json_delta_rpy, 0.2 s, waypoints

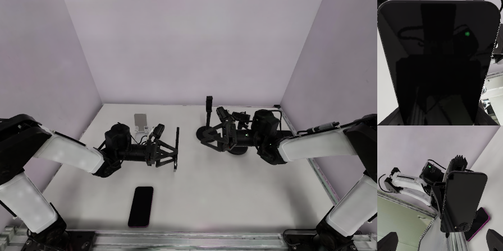R 252 -48 236, 0 100 -1, 48 -1 -87, 94. L 225 60 178, 2 -99 -10, -39 -10 91, 72. Camera -175 8 661, 75 0 -66, 1 -100 1

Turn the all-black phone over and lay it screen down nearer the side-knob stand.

{"right": {"position": {"x": 4.5, "y": -3.2, "z": -7.5}, "rotation": {"roll": 0.3, "pitch": -0.6, "yaw": 0.6}, "grip": 0.99}, "left": {"position": {"x": -0.7, "y": -5.6, "z": 26.7}, "rotation": {"roll": -4.1, "pitch": -5.6, "yaw": -0.4}, "grip": 0.61}}
